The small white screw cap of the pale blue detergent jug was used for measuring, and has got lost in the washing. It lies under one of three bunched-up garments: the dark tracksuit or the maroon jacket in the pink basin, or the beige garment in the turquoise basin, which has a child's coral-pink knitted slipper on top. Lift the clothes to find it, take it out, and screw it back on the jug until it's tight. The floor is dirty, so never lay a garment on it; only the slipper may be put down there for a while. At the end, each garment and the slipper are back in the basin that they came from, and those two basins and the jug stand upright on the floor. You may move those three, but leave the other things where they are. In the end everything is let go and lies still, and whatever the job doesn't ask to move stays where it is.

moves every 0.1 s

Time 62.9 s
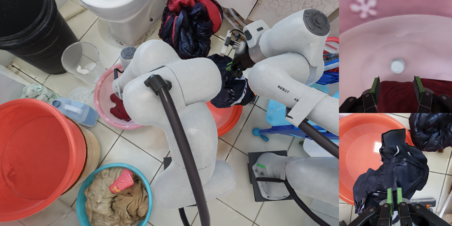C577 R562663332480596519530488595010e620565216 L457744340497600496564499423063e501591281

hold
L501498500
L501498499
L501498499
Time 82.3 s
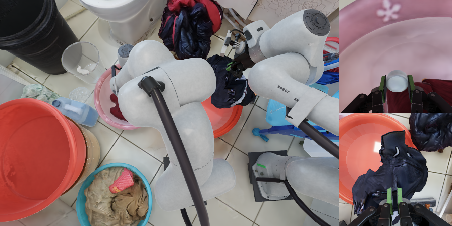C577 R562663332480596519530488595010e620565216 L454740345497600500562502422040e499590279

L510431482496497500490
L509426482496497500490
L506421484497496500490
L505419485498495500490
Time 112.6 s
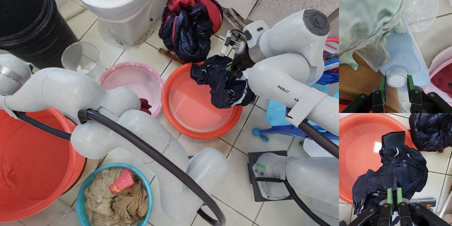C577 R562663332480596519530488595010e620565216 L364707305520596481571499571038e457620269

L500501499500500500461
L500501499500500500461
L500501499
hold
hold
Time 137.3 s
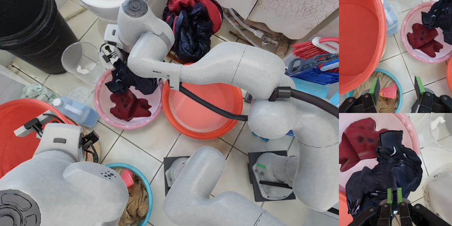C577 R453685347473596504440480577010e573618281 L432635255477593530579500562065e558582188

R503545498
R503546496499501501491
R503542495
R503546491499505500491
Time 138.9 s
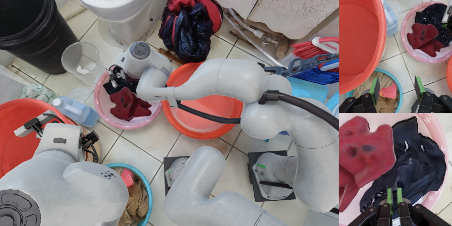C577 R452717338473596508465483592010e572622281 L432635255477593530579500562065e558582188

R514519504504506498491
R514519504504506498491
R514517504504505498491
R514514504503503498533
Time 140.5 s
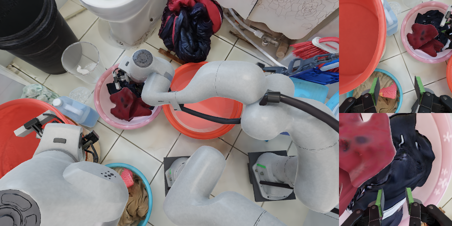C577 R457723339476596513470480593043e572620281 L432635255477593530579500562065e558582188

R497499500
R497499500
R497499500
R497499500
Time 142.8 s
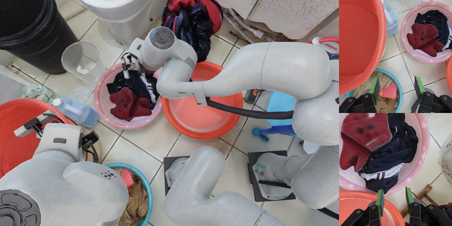C577 R474689338475596514472479594043e590591275 L432635255477593530579500562065e558582188

R567452482498498499500
R571448483
R557464484
R542482485500498497500
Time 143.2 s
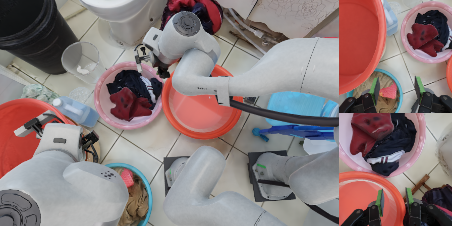C577 R488674337474595514472478594043e601579267 L432635255477593530579500562065e558582188

R526497487499498497500
R515506488498498498500
R511508491497499499500
R510506494
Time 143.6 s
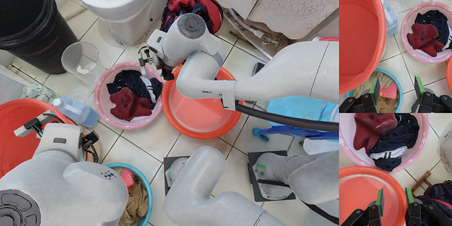C577 R492674334476596514471479593043e603576264 L432635255477593530579500562065e558582188

R508503497
R507499499
R505497500
R503496500
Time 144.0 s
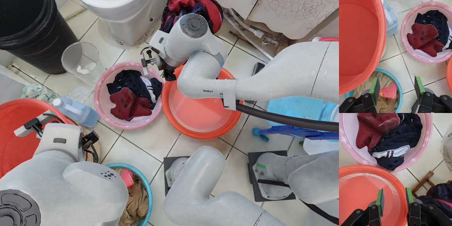C577 R493675333476596512471481594043e604576264 L432635255477593530579500562065e558582188

R501497500
hold
hold
R499502500
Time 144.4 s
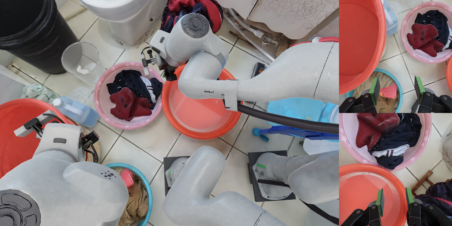C577 R494674333476596513471480594043e604575263 L432635255477593530579500562065e558582188

R498502500
R498501500
R497501500
R497501500
R497501500
R498501501
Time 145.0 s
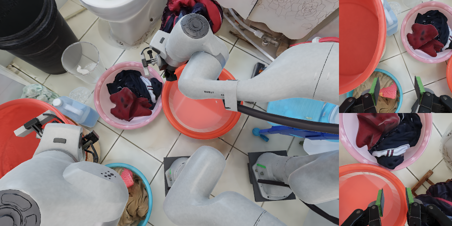C577 R494674333476596513471480593043e604575263 L432635255477593530579500562065e558582188

R498500501
R498500501
R498500501
R498500501
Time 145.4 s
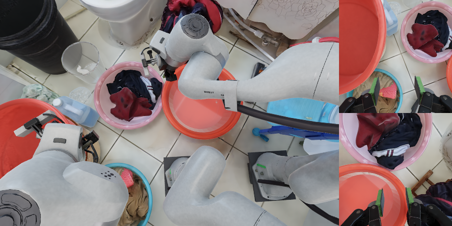C577 R494674333476596513471480593043e604575263 L432635255477593530579500562065e558582188

R498500501
hold
hold
hold
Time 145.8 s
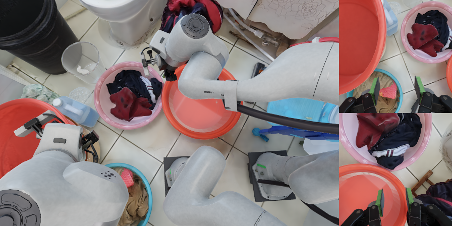C577 R494674333476596513471480593043e604575263 L432635255477593530579500562065e558582188

hold
hold
hold
hold
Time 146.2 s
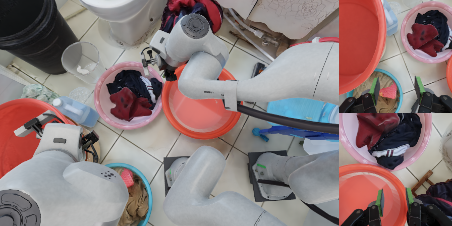C577 R494674333476596513471480593043e604575263 L432635255477593530579500562065e558582188

done
